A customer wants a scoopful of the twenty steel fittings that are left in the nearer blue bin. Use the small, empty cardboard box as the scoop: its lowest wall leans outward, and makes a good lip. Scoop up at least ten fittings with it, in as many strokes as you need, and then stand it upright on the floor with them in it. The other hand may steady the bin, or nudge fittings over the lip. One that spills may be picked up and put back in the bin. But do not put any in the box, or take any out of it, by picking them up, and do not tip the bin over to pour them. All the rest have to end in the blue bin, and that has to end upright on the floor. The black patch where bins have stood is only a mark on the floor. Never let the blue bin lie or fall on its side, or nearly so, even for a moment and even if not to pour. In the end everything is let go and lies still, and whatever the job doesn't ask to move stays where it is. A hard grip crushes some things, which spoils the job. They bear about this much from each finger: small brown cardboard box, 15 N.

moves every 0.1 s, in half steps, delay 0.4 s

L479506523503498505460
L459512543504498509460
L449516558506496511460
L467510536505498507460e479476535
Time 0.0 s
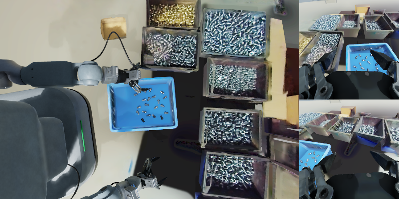C585 R519706184578558524532497405102e378651129 L502702294585553507506504400102e349654287

L467510535503498507460e479474539
L457512543504498509460
L449516556506496511466
L467510536505498507479
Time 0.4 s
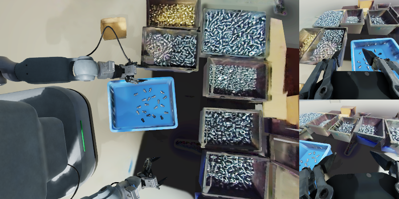C585 R519706184578558524532497405102e378651129 L495704301581557510507507401055e345650290

L467510536505498507494
L457512545504496509500e476468528
L449514558506496511500e475462534
L464510538505498507500
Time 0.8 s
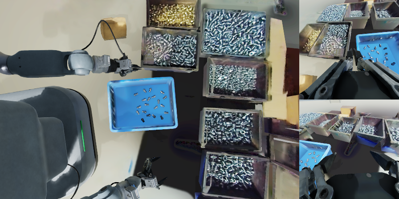C585 R519706184578558524532497405102e378651129 L487706310578561513509510401003e341645295

L465512536503498507500
L457516543504498509500
L449520558506496511500
L465514536505498507500e489472528
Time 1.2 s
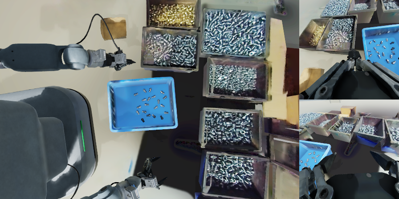C585 R519706184578558524532497405102e378651129 L479708318574565517510514402000e337640300

L464514538505498507500e490468533
L457520545504498511500
L447524555506496513500
L467514536505496507500
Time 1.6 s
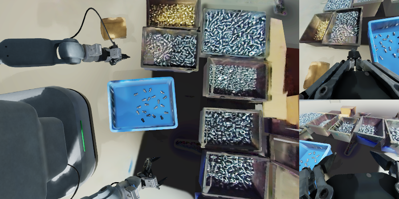C585 R519706184578558524532497405102e378651129 L471711326570569520511518402000e334635302

L465516534503498507500
L457520545504498509500e493468527
L447526557506496511500e492464531
L464518538505498507500
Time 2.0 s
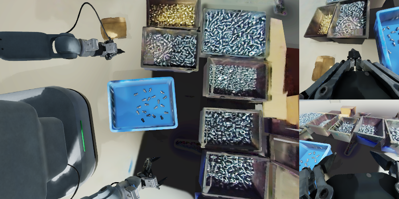C585 R519706184578558524532497405102e378651129 L464714335565572524511521403000e332630307

L465518536505496507500
L459522545504496509500
L449526556506496511500e500474524
L466518538505498507500e501476525
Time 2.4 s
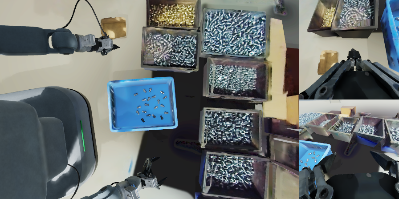C585 R519706184578558524532497405102e378651129 L456718343561575527512525404000e330625311

L465520536504498509500
L457526545504498509500
L449530554506496511500
L464520538504496509500
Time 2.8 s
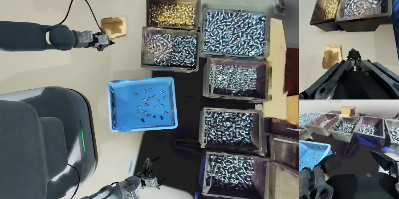C585 R519706184578558524532497405102e378651129 L448722351556577530512528405000e329621313

L467518536503498507500
L459522547504498509500e504482521
L449528554506496511500e506482523
L465520536505498507500
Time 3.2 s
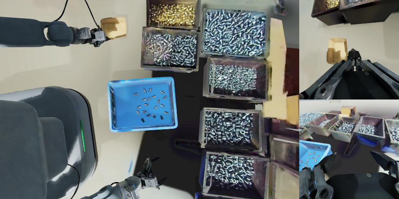C585 R519706184578558524532497405102e378651129 L441726359551579534512532406000e330619316

L469520525503498507500
L471516525503498507500
L475514526
L480512521501498504500
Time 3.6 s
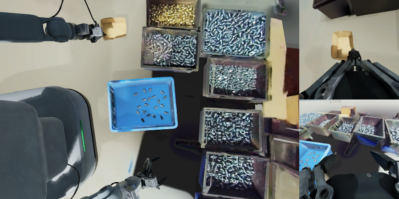C585 R519706184578558524532497405102e378651129 L434730367546581537512536407000e330617319

L480510519
L487508514502500502500e505490515
L489506514e507490516
L488508510501500504500
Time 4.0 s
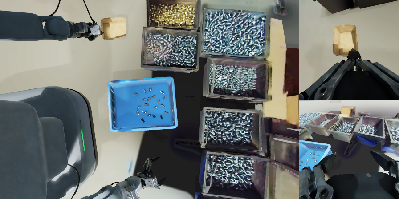C585 R519706184578558524532497405102e378651129 L429733372543582539512537408000e331616320

L484510509
L488508510502498502500
L493504507
hold
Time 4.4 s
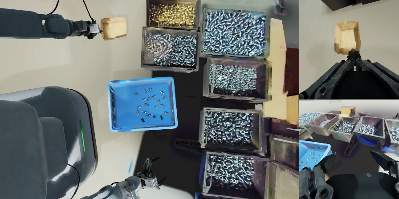C585 R519706184578558524532497405102e378651129 L427734375541582540512538408000e331615322

Le503494507
Le503494507
hold
hold
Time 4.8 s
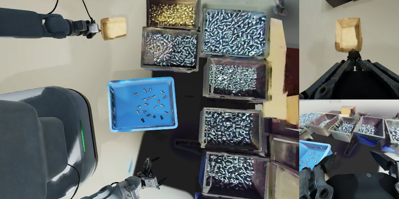C585 R519706184578558524532497405102e378651129 L425735376540582541512539409000e332615322

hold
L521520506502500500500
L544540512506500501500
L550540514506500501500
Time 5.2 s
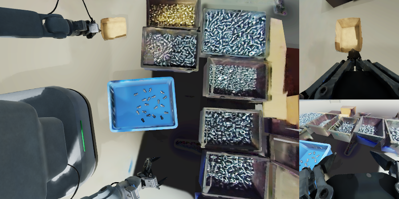C585 R519706184578558524532497405102e378651129 L425735376540582541512539409000e333615323

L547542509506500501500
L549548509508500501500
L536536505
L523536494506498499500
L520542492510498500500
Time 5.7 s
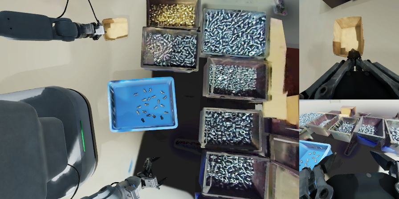C585 R519706184578558524532497405102e378651129 L432742378539581543511542410000e338622324

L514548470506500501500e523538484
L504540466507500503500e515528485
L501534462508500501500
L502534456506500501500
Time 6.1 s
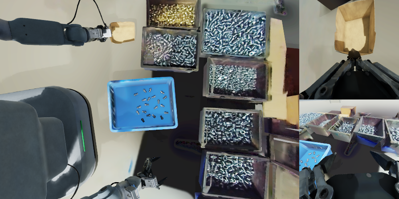C585 R519706184578558524532497405102e378651129 L439749378539578548511548413000e345631323

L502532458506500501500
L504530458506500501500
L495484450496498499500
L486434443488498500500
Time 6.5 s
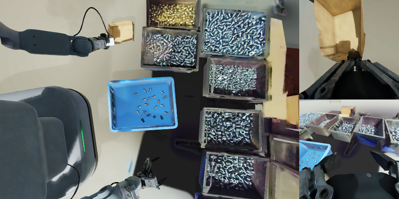C585 R519706184578558524532497405102e378651129 L441756372538576553511553416000e348638318

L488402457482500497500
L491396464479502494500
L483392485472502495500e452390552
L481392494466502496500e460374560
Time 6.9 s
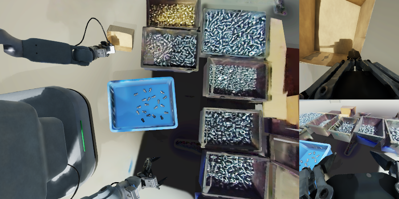C585 R519706184578558524532497405102e378651129 L439757362537576553511553416000e346639315

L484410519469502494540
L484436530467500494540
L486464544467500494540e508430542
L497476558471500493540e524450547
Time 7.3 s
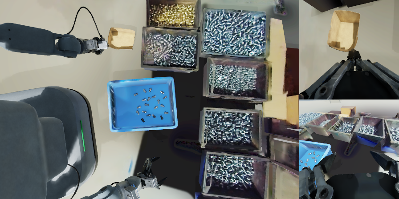C585 R519706184578558524532497405102e378651129 L435738355539584537512535407000e336621321

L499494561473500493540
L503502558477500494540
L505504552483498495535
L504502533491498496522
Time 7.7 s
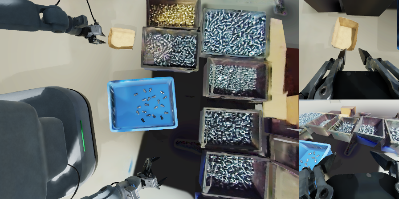C585 R519706184578558524532497405102e378651129 L434727359544589514512509401045e334605330

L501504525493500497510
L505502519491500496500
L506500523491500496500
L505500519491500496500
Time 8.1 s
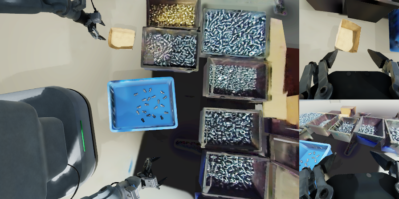C585 R519706184578558524532497405102e378651129 L434726368548588500512493401095e340602336

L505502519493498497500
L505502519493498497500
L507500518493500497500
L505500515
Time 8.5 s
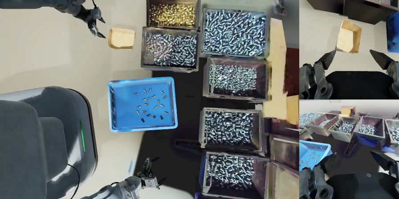C585 R519706184578558524532497405102e378651129 L435727371551586493511486402101e343603338

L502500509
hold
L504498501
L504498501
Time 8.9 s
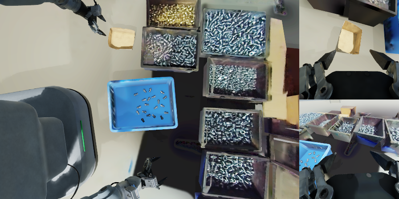C585 R519706184578558524532497405102e378651129 L436727374553584489511481402101e346605340

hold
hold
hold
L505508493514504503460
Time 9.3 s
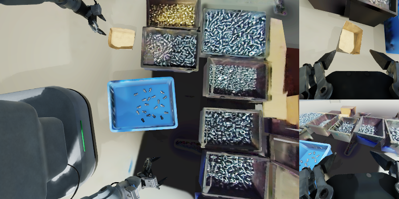C585 R519706184578558524532497405102e378651129 L436727375553584489511480403101e347605340

L509518483528508505460
L514520468532512504460
L514522466530512504460
L513524466530512504460
L512524468532512504460
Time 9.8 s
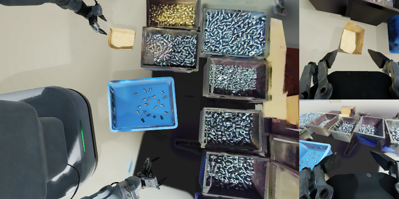C585 R519706184578558524532497405102e378651129 L436729376551586495509488401082e346605340

L514522466532510504467
L514522466532510504480
L514522466530512504495
L514522468530512504500
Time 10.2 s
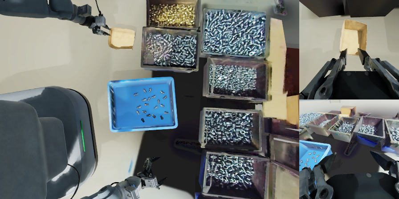C585 R519706184578558524532497405102e378651129 L439733372548587512501513401027e344606338

L526538472520506502500
L536554470510500500500
L531542487506500499500
L525538486504500499500
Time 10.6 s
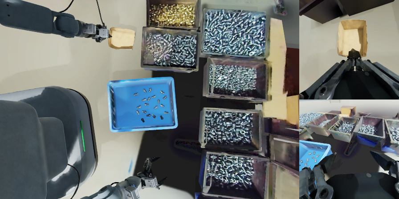C585 R519706184578558524532497405102e378651129 L441737367547583529493537407000e344611336

L524542490506500499500
L516546479508498500500
L508540479510498500500
L502536470508500500500
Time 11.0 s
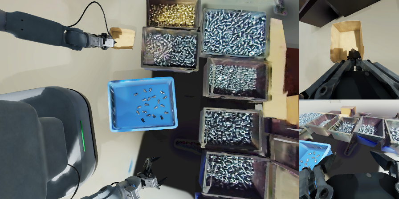C585 R519706184578558524532497405102e378651129 L447746363548580535491544411000e348622332

L498530469508500500500
L492530464506500499500
L491528462506500499500
L492526464
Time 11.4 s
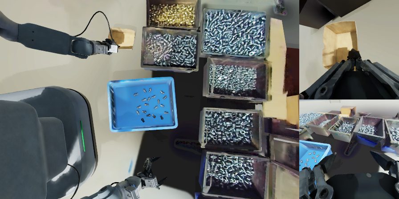C585 R519706184578558524532497405102e378651129 L450753359548578540492550414000e351631328

L495526462506498499500
L486478457498498500500
L472436444487500502500
L475402459482502501500
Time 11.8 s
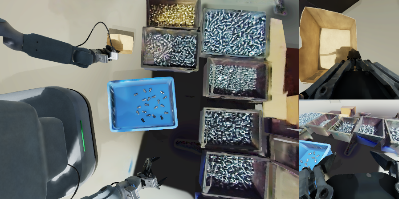C585 R519706184578558524532497405102e378651129 L449759352549575544492554416000e350636322

L478398465477502502500
L482392486473502503500
L482392499467500502500
L486414522467500502540
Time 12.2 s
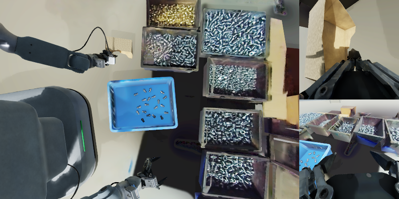C585 R519706184578558524532497405102e378651129 L445753343548578541492550414000e346632322

L488440530467502502540e504404545
L495462546469502500540e517432540
L504478556471500501540
L509494559474500499540
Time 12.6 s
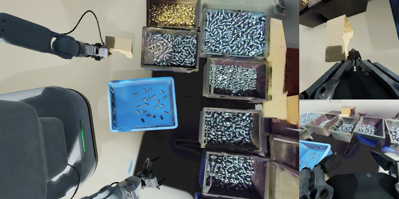C585 R519706184578558524532497405102e378651129 L440734340546586522491529405004e339611332

L516500556478500498540
L513504549482498499535
L508504532492498499521
L503504525494500499510
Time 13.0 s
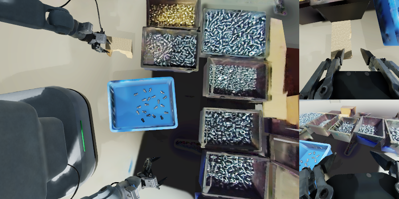C585 R519706184578558524532497405102e378651129 L441727346546589499490504401059e342599339

L505504517490500500500
L508502524490500500500
L507502520492500499500
L505504519494500499500
